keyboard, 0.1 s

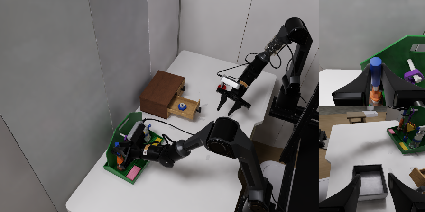R 281 900 859, -60 43 -67, -76 -5 65, 46. L -162 885 652, -87 30 39, 41 0 91, 16. Camera 1046, 0 71 70, 100 0 0

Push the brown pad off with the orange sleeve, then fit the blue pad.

R> x1 L> s1 x10
